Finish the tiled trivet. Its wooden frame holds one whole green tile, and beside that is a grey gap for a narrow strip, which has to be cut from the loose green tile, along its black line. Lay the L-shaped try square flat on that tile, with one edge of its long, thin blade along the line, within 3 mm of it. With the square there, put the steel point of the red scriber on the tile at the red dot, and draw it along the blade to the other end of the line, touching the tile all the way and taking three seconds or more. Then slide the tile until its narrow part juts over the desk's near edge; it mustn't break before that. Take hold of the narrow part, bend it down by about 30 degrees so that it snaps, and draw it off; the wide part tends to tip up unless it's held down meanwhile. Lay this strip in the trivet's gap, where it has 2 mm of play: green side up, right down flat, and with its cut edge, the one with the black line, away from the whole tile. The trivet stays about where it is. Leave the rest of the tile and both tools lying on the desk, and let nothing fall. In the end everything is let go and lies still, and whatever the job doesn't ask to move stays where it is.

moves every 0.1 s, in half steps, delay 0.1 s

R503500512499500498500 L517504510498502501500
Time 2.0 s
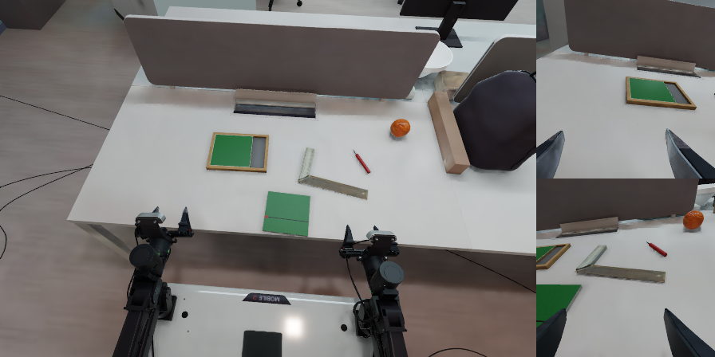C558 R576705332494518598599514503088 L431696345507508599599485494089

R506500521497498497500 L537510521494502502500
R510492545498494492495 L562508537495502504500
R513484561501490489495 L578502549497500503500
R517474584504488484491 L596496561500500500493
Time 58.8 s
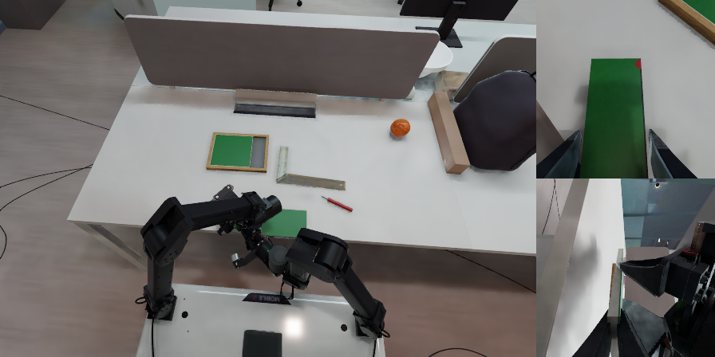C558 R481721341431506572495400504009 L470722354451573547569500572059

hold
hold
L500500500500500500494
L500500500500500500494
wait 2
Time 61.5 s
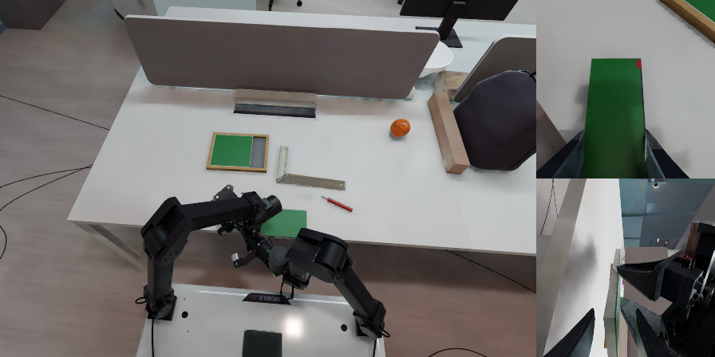C558 R481720341431505572496400503039 L470722354451574547569500572052

R500504500
R500504500
R500504500
hold
hold
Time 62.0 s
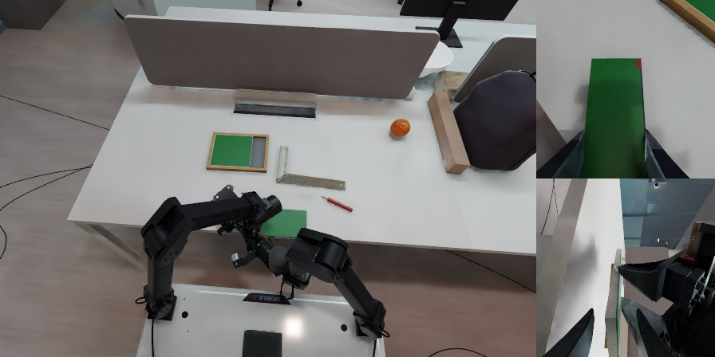C558 R481721341431506572495400504039 L470722354451574547569500572052

R510500491 L489496511
R518498483 L477496523
R532486481498498499500 L477494537502504499490
R542474486497496497500 L486490547504508499490
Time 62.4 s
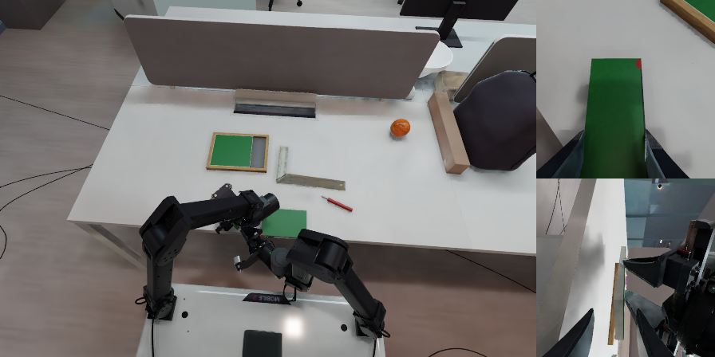C558 R483722338431508572493400505039 L468723356451574546569501572052

R551468490492492492500 L513490575504522501490
R559470494488490487500 L531492597504534501490
R559470496486488485500 L553490624506546500490
R557476495485486483500 L562490634504552501490
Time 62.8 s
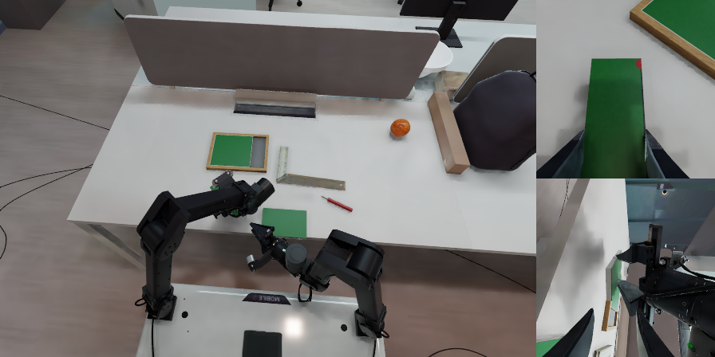C558 R493714337428514568489401509039 L469722370457573554578500562052

R544486494487488485500 L572490640504556501490
R531496493490490486500 L574490639502556501490
R517506493493494491500 L573488637502556501490
R505508495496496495500 L571486636504556499490
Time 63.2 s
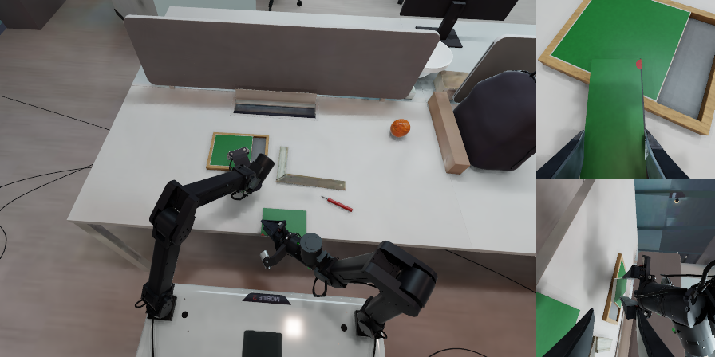C558 R501709336425523563482403514039 L480722396475572565594502535052

R501506498 L564486619504552499490
L558484604506548498490
L549488580504538499490
L541492565505530496490
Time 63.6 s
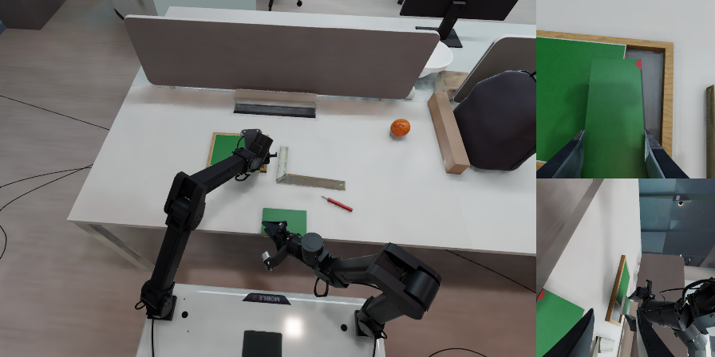C558 R502710336425525561480403515039 L490722417493572569600503507052

L530502541503518495490
L522510525503512495490
L516510514503508495490
L514508513505506495490
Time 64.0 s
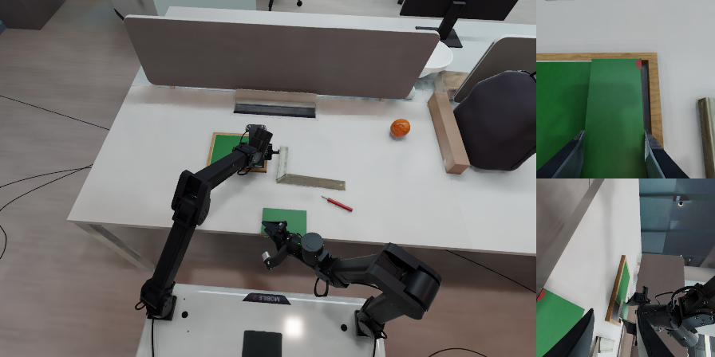C558 R502710336425525561480403515039 L493725423499572569600504498052

L512496513506504492490
L511490511506502492490
L511486509504502493490
L511486509504502493490
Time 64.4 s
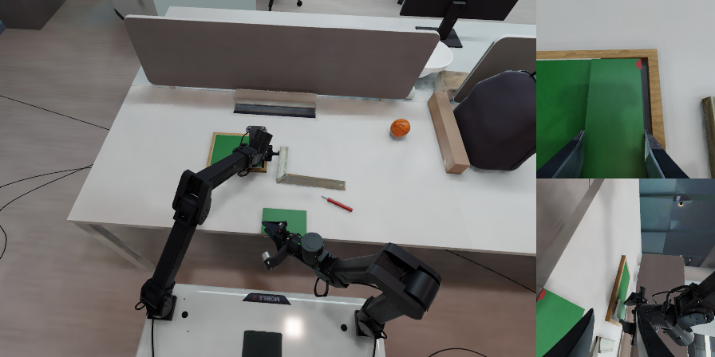C558 R502710336425525561480403515039 L493727423499572569600504497052

L510488507504502493490
L510486507504502493490
L510486507505502495490
L505490505
L504490505
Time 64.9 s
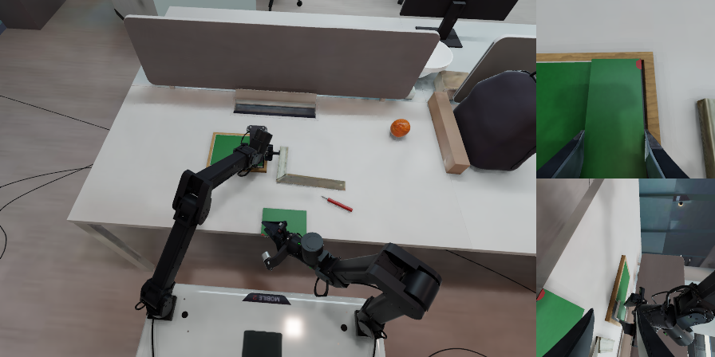C558 R502710336425525561480403515039 L494727424501572570600502496052

L502494501
L501496502
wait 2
L500502500
L499508498
L499510498
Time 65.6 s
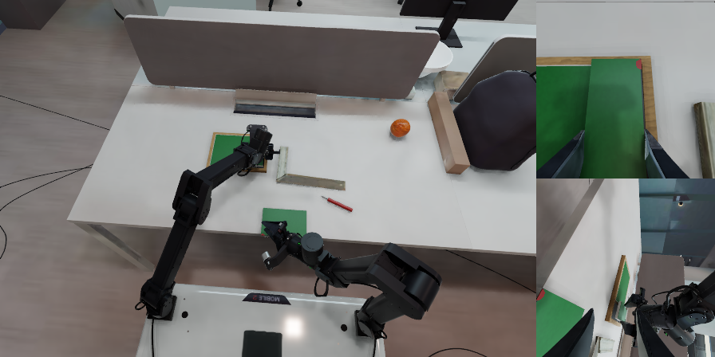C558 R502710336425525561480403515039 L494726425502571571600501496052

L499512498
L500510500
L499512498
L499516496
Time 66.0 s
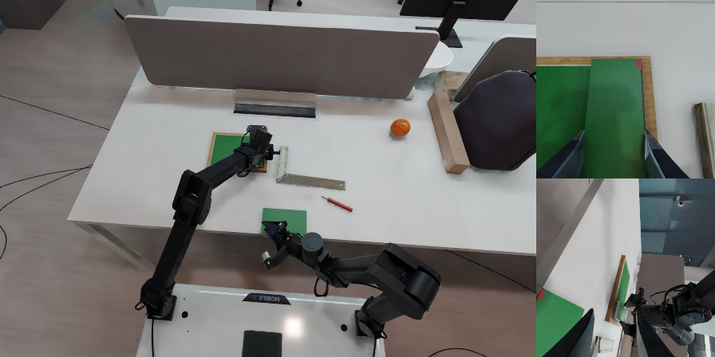C558 R502710336425525561480403515039 L494727425502570571600501496052

L499518496
L499514498
L499512498
L499512498
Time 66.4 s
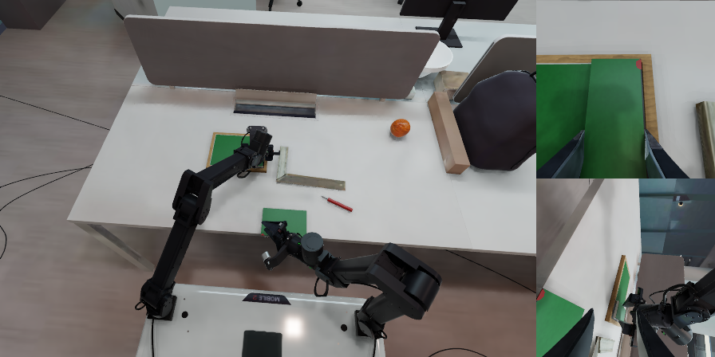C558 R502710336425525561480403515039 L494728425503570571600501496052

L500514500
L502514499
L502510501
L501504502
L500504500
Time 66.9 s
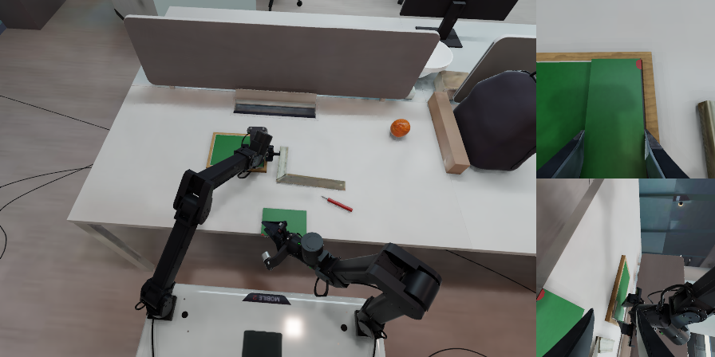C558 R502710336425525561480403515039 L495729425502570571600501496052

L499504498
L499506498
L499504498
hold
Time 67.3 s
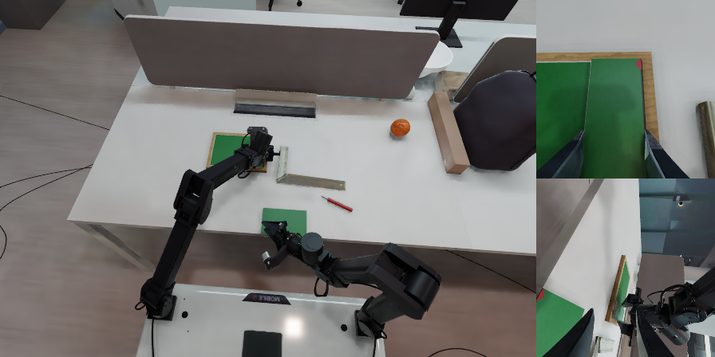C558 R502710336425525561480403515039 L495729425502571571600501496052

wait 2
L500502500
L501502502
hold
L501504502
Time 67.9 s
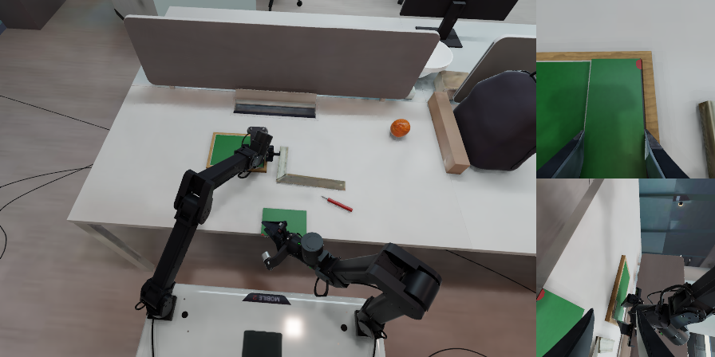C558 R502710336425525561480403515039 L495729425502571571600501496052

hold
hold
hold
hold
L499502498500500500514
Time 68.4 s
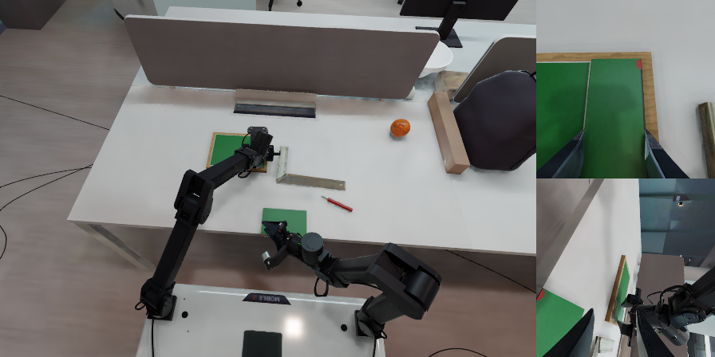C558 R502710336425525561480403515039 L495729425502571571600501496052

L499502498500500500510
L500502500500500500508
hold
hold
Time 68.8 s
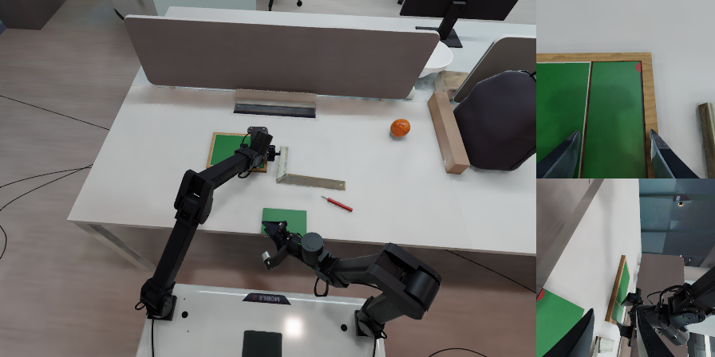C558 R502710336425525561480403515039 L495729425502570571600501496061

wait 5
L499490498
L499476498
L499458496
L500440494
L500428485
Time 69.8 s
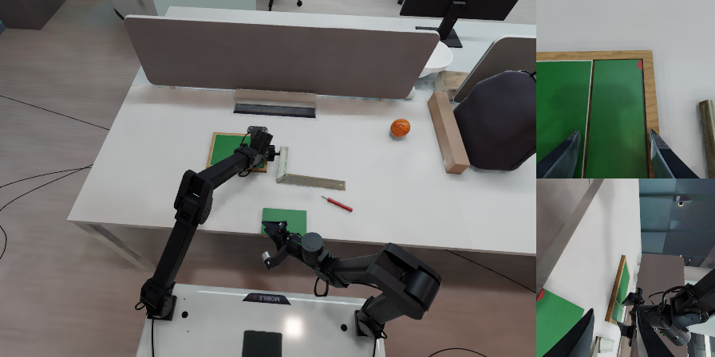C558 R502710336425525561480403515039 L494728425502572570600502496061

L501428475
L498438461502500499511
L495448454500498500511
L494458462500498500509
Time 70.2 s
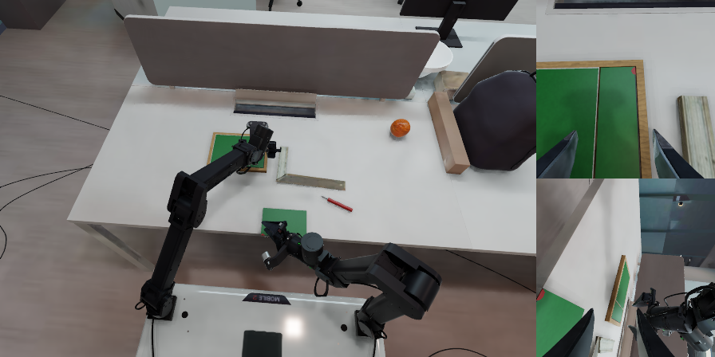C558 R502710336425525561480403515039 L495717420503571570600501495069

L495466474
L494478487
L495486495
L498488499
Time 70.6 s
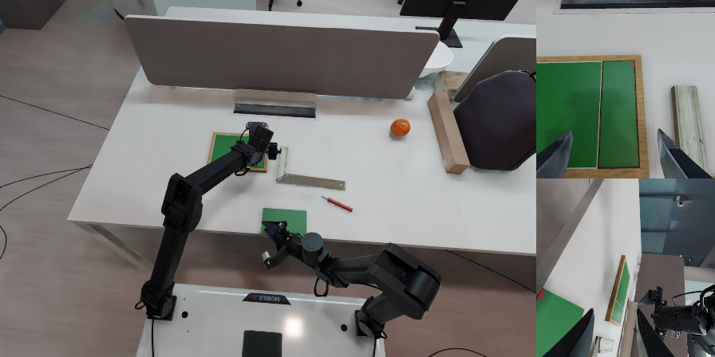C558 R502710336425525561480403515039 L494713415503571570600501495074

L498488499
L498488499
L498488499
L498490499
L500494500
hold
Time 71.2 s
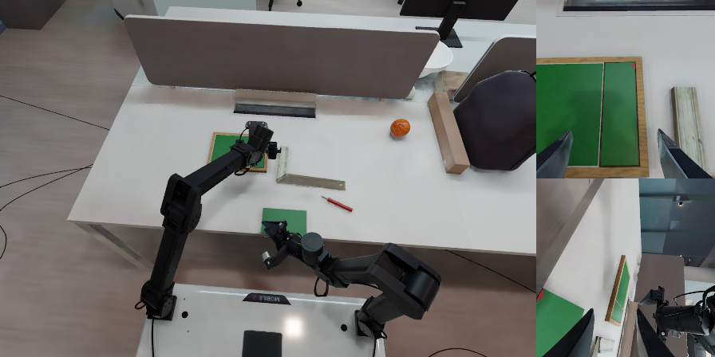C558 R502710336425525561480403515039 L494712415502571570600501496074

hold
hold
hold
hold
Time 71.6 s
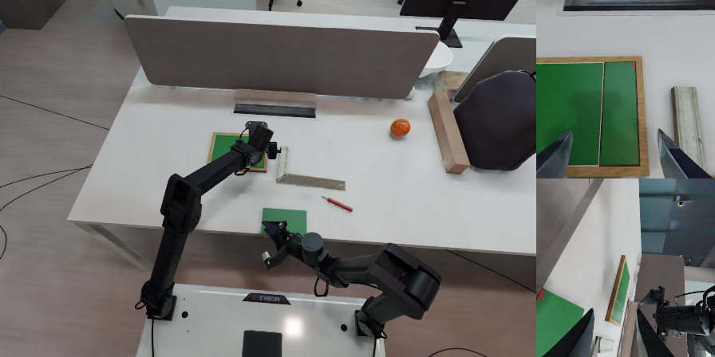C558 R502710336425525561480403515039 L494712415502571570600501496074

hold
hold
hold
hold
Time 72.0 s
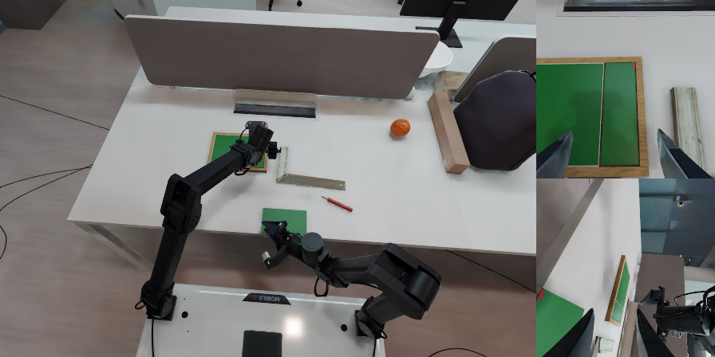C558 R502710336425525561480403515039 L494712415502571570600501496074

hold
hold
hold
hold
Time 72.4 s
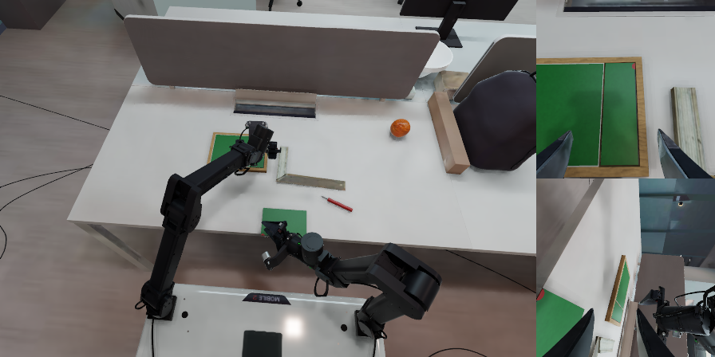C558 R502710336425525561480403515039 L494712415502571570600501496074

done
